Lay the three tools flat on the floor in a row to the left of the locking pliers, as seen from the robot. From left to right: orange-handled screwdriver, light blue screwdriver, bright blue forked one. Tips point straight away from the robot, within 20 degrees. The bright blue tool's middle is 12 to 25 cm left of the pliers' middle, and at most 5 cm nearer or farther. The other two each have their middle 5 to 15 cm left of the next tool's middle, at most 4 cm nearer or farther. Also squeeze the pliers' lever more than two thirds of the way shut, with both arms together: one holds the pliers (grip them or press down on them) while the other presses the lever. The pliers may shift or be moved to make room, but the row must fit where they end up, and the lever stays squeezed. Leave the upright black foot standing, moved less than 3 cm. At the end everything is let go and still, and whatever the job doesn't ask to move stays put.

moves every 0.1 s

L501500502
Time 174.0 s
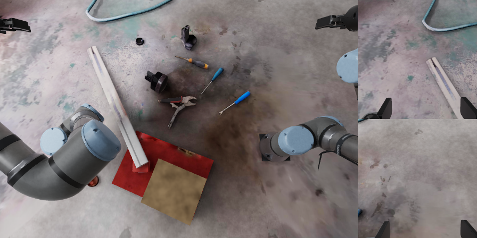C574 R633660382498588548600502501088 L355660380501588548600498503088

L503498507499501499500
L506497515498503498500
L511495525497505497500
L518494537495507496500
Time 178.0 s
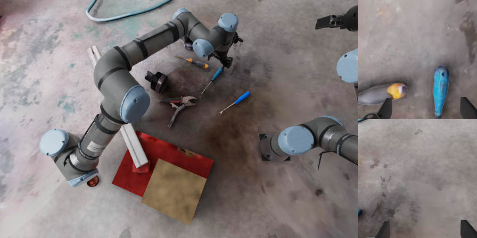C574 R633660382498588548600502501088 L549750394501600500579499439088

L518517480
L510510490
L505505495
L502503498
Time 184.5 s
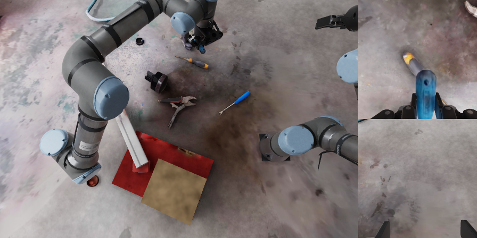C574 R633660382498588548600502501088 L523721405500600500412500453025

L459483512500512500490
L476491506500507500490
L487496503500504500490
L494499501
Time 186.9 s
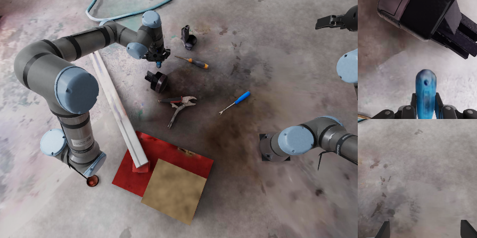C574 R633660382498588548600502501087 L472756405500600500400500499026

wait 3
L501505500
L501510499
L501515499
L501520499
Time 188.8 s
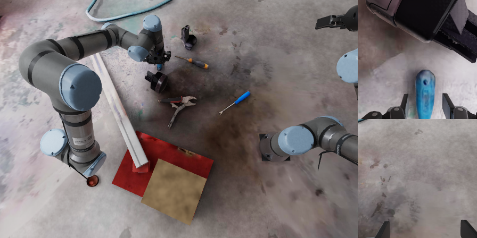C574 R633660382498588548600502501087 L472760404500600499400500499047

L501462501501524500500
L501471501501547500500
L500482501501569500500
L500490500501583500500
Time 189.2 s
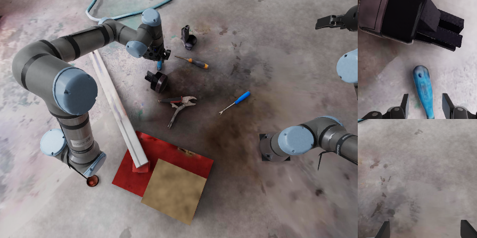C574 R633660382498588548600502501087 L472753404500600500405500531047

L500494500500567500500
L500496500500548500500
L501497500500529500500
L501497501500515500500
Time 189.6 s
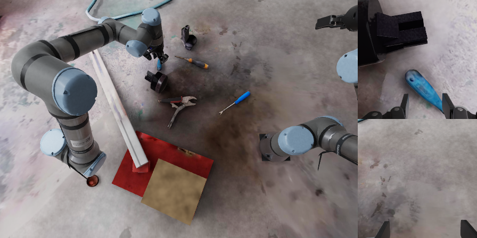C574 R633660382498588548600502501087 L472753404500600499428500570047

L501497501500507500500
L501498501501503500500
L501498500
hold
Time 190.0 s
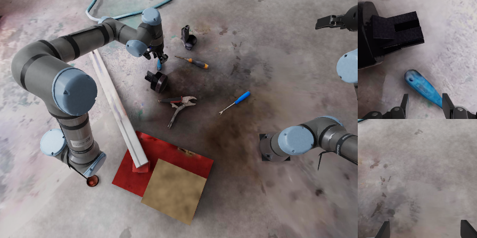C574 R633660382498588548600502501087 L472752405500600500431500573047

hold
hold
hold
hold
hold
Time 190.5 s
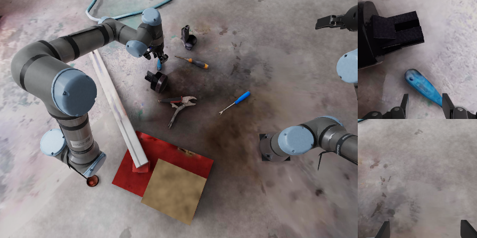C574 R633660382498588548600502501087 L472752404500600500431499573047

hold
L503500501499502500500
L513500504499509500500
L529499508499518500500
L549499512499529500500
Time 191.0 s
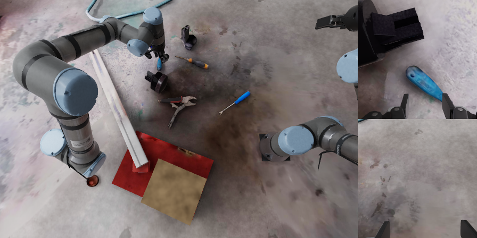C574 R633660382498588548600502501087 L475751405500600500436500577047

L567499513500539500500
L583500512500548500500
L595501509500555500500
L601503504500559500500
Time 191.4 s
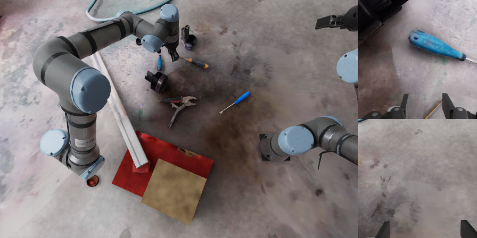C574 R633660382498588548600502501087 L493751408500600500468500595047

L603505498499560500500
L599506492499558500500
L590507488499553500500
L576507486499544500500
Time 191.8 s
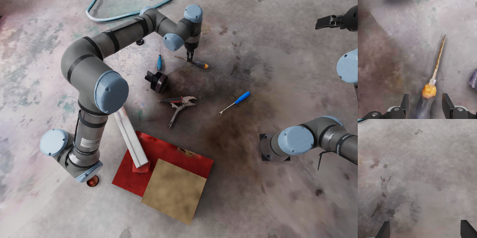C574 R633660382498588548600502501087 L516752407500600500516500599047

L557507488500533500500
L538505491500522500500
L522504494500513500500
L512503497500507500500
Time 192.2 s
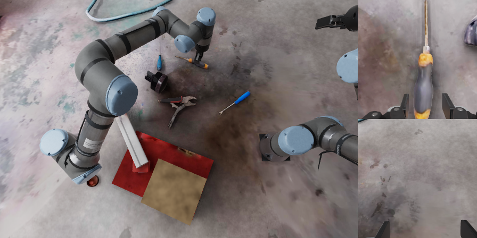C574 R633660382498588548600502501087 L527753405500600500537500593047

L505503498500503500500
L502503499
L501502500
L501502500
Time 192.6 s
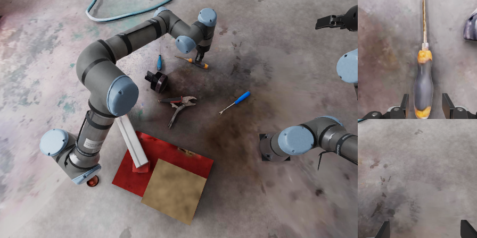C574 R633660382498588548600502501087 L528753405500600500538500592047

hold
hold
hold
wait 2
L501502499500501500511
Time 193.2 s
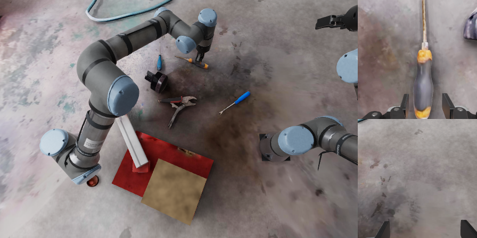C574 R633660382498588548600502501087 L528753405500600500539500592047

L502505499500503500511
L503508498500504500511
L504510497500505500511
L503514498500504500500
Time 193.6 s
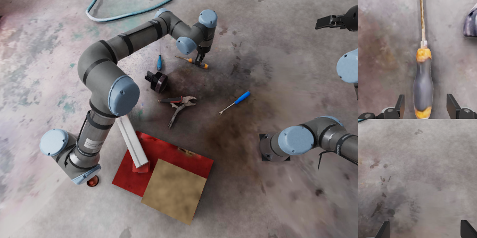C574 R633660382498588548600502501087 L529755404500600500541500591058

L502517498
L500520498
L500521499
L500520499
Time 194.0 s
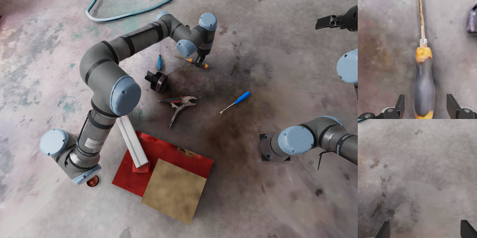C574 R633660382498588548600502501087 L530758404500600500543500590058

L500518499
L499515499
L499512499
L499508499500500500460
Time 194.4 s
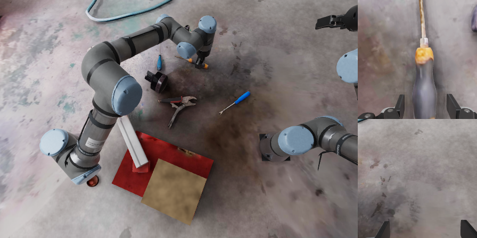C574 R633660382498588548600502501087 L530762404500600500543500590058

L499505500500500500460
L500503500499500500460
hold
L500501500499500500460
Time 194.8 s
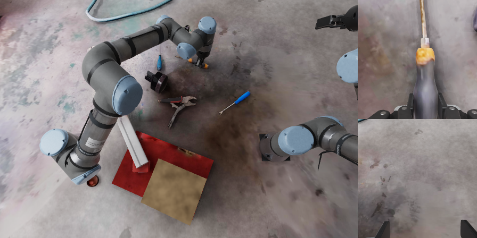C574 R633660382498588548600502501087 L530763404500600500543500590033

L500500500500500500467
L500492500500500500467
L500485500500500500467
L500471500
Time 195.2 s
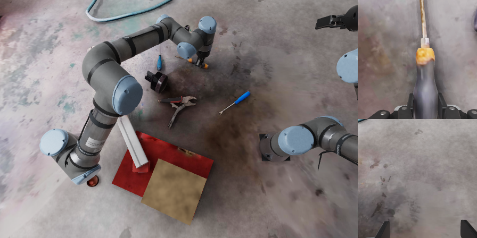C574 R633660382498588548600502501087 L529763404500600499543501590033

L500458500
L500448500
L500444500
L500455500
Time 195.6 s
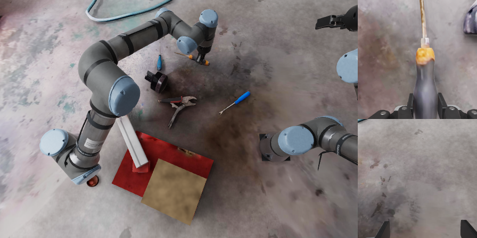C574 R633660382498588548600502501087 L529753404500600499543501590033

L500468500
L500480501
L500488501
L500492501
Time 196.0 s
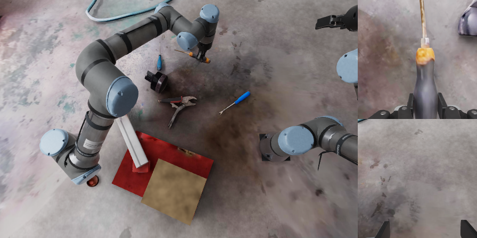C574 R633660382498588548600502501087 L529747404500600499543501590033

L500494501
L500495501
L500497500
hold
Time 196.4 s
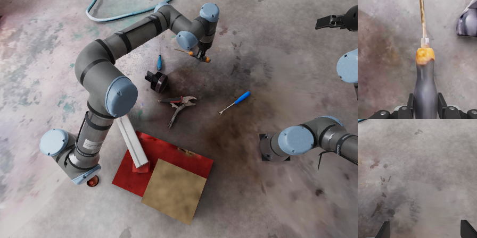C574 R633660382498588548600502501087 L529746404500600500543500590033

hold
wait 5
L499501501
L495501503500502500490
L488502506500505500490
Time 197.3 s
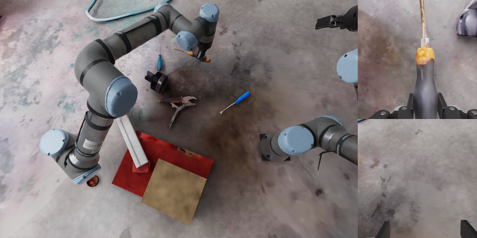C574 R633660382498588548600502501087 L529746404500600500543500590033

L479502510500509500490
L470502514500513500490
L461502517500517500490
L452503519500521500490
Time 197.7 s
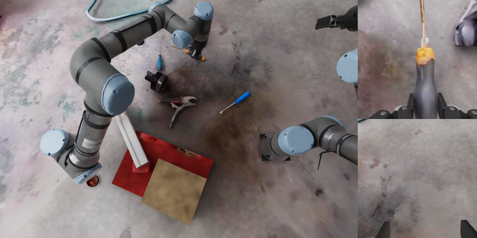C574 R633660382498588548600502501087 L523747407500600500552500586033

L444504520500524500490
L438505520500526500490
L432507519500528500490
L428507517500530500490
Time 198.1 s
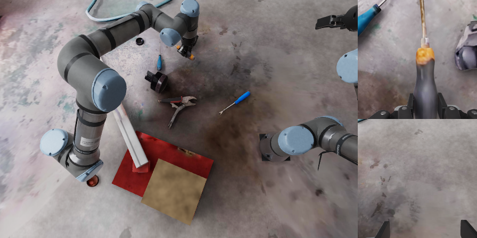C574 R633660382498588548600502501087 L508748412500600499569501573033

L424508515501532500490
L422509511501533500490
L421509508501533500490
L421510504500533500490
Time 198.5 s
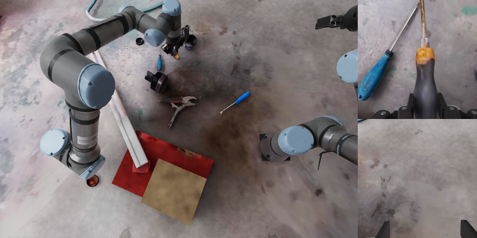C574 R633660382498588548600502501087 L490751415500600500586500552033

L423510501500532500490
L426510498500531500490
L430510495500529500490
L435509493500528500490
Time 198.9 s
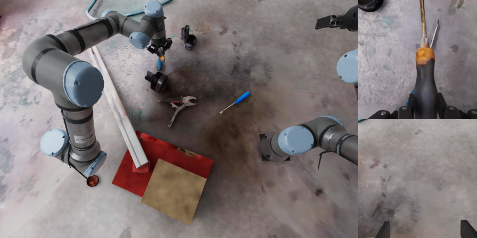C574 R633660382498588548600502501087 L474753415500600500595500531033

L441508491500525500490
L449507491500523500490
L457506491500519500490
L466505492500515500490
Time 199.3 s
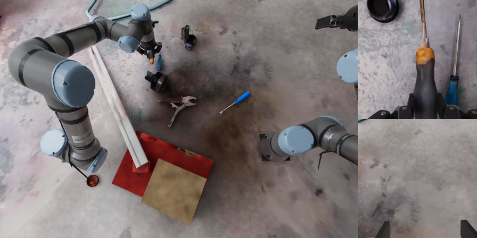C574 R633660382498588548600502501087 L459755412500600500600500508033

L475504494500511500490
L484502496500507500490
L490501498500504500490
L495500499
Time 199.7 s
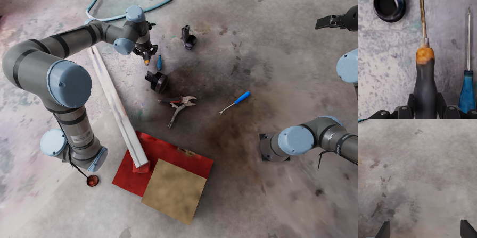C574 R633660382498588548600502501087 L455756411500600499600500501033

L497500500
hold
hold
hold
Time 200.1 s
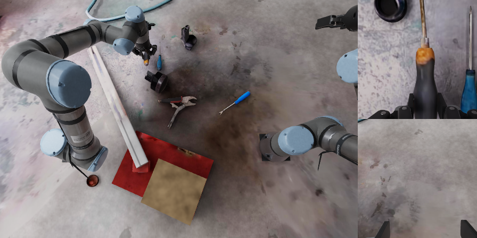C574 R633660382498588548600502501087 L454756411500600499600500501033

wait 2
L501505501
L501510501
L501515501
L501520500
L500520499
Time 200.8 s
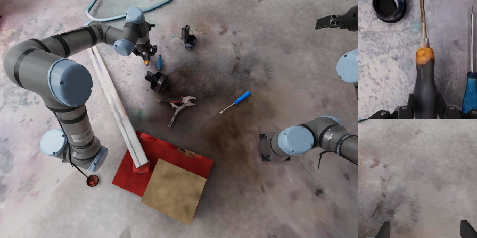C574 R633660382498588548600502501087 L454759411500600500600500501033

L500519499
L500515499
L500513499
L500509499500500500521
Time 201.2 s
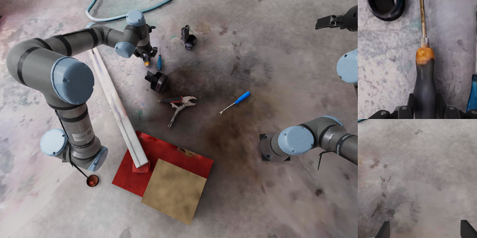C574 R633660382498588548600502501087 L454762411500600500600500501033

L500506499500500500521
L500504499500500500521
L500503499500500500521
L500495499500500500517
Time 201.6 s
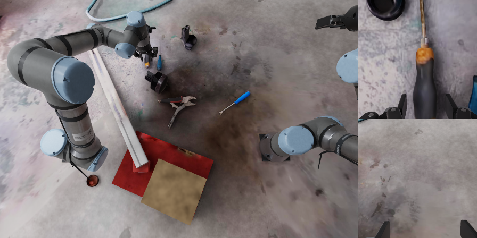C574 R633660382498588548600502501087 L454763411500600500600500501053

L500487499
L500472499
L501458500
L501462501
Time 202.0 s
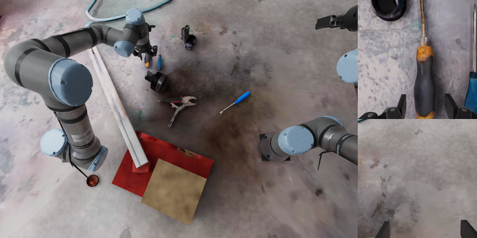C574 R633660382498588548600502501087 L454758411500600500600500501054

L501471501
L501482500
L501490500
L501495500
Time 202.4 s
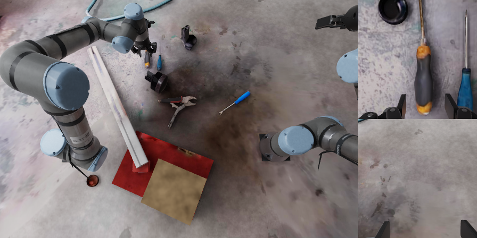C574 R633660382498588548600502501087 L454752411500600500600500501054

hold
hold
L500503500
L500503500
L500503500
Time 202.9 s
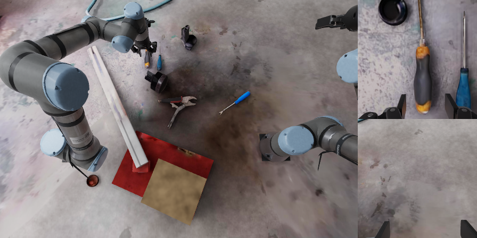C574 R633660382498588548600502501087 L454751411500600500600500501054

L499503500
L499503499
L499503499
hold
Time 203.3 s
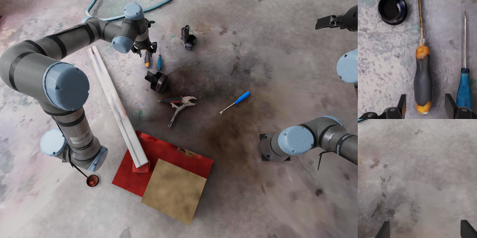C574 R633660382498588548600502501087 L454752411500600500600500501054

hold
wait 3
L508498502500502500500
L532497504502507500500
L569495505504515499500
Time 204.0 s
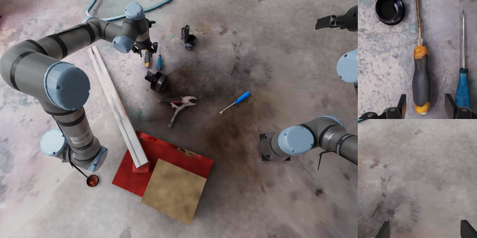C574 R633660382498588548600502501087 L455752411500600500600500500054

L613494501506524499500
L601495499506522499500
L634496487507528498500
L604497487506521498500
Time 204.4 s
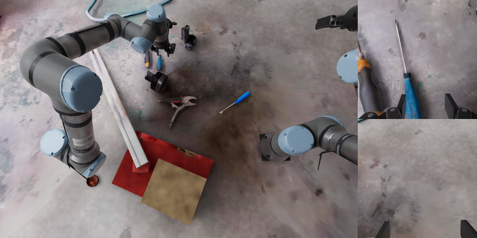C574 R633660382498588548600502501087 L478751412501600504598499483054

L639498470507528497500
L608499473506522498500
L644499451507529497500
L612500458506523497500
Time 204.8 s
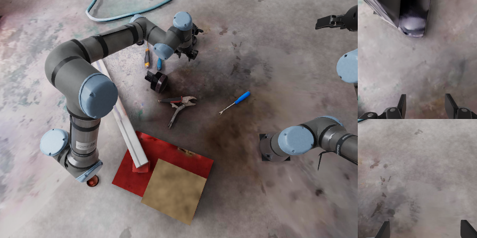C574 R633660382498588548600502501087 L511751405506599510592499460054

L643501432507530496500
L610501443505523497500
L634503416507528496500
L602502432505522497500
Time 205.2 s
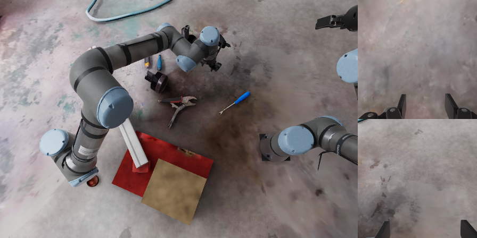C574 R633660382498588548600502501087 L541751390511599513581499441054

L617504409506526496500
L587503428504519497500
L595504412505522496500
L589505408505521496500
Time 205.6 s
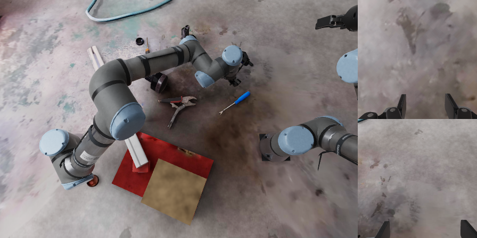C574 R633660382498588548600502501087 L563752373516598514570499429054

L569504426504517497500
L554503438503514497500
L534502460502509498500
L520501476501505499500
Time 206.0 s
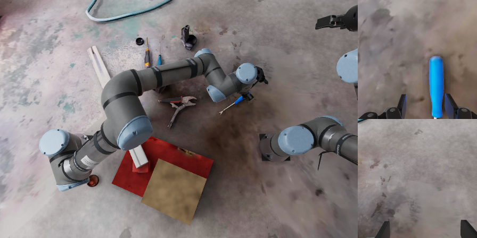C574 R633660382498588548600502501087 L579753355520597515559500419054

L511500486
L506500493
L503500496
L502500498
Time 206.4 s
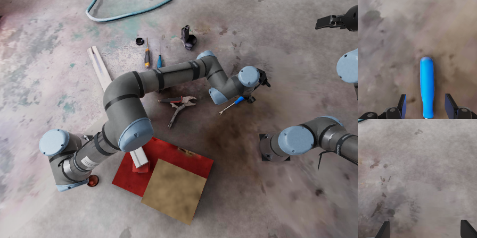C574 R633660382498588548600502501087 L581753353521597515558500418054

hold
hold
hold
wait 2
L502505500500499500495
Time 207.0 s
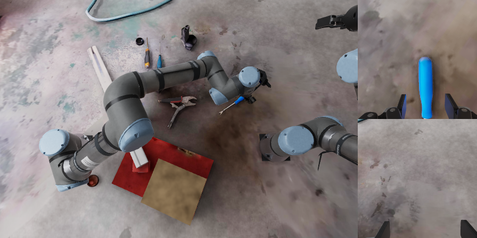C574 R633660382498588548600502501087 L582753353521597515558500418054

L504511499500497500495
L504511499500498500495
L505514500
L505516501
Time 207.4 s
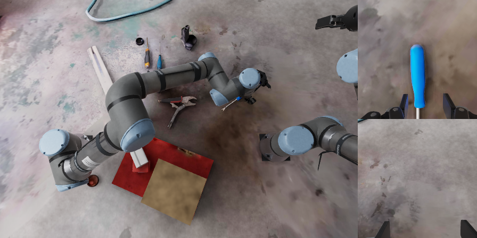C574 R633660382498588548600502501087 L582756352520597515559500419049

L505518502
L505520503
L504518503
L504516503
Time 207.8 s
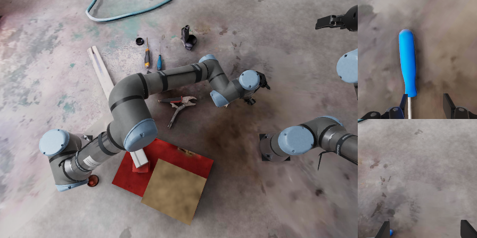C574 R633660382498588548600502501087 L584760353520597515559500419049

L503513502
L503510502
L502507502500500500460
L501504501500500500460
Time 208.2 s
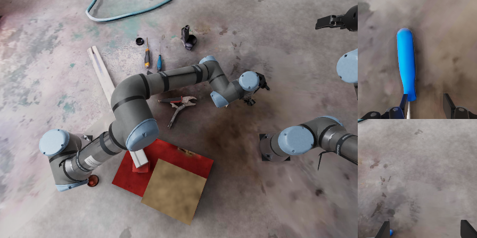C574 R633660382498588548600502501087 L584763353520597515559500419049

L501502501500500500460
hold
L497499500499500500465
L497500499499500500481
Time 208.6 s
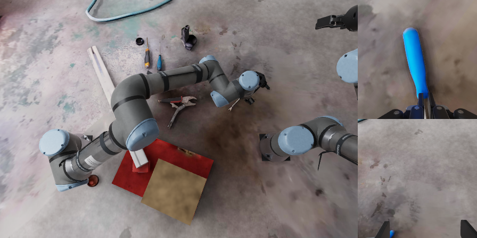C574 R633660382498588548600502501087 L584762354521597516559501419009

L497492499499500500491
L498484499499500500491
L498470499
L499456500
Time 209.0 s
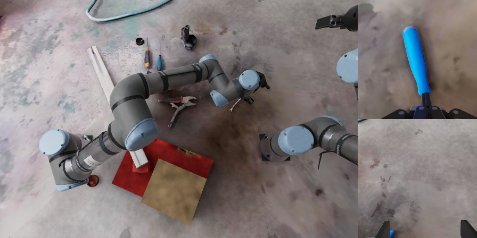C574 R633660382498588548600502501087 L584760354520597515559500419000

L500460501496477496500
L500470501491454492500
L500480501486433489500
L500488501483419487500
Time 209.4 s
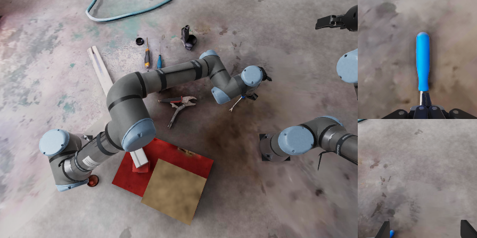C574 R633660382498588548600502501087 L584753354520597515581492442000

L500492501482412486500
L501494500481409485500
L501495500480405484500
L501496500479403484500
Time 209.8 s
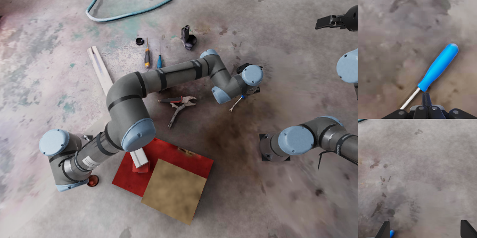C574 R633660382498588548600502501087 L583752354520597515597479507000

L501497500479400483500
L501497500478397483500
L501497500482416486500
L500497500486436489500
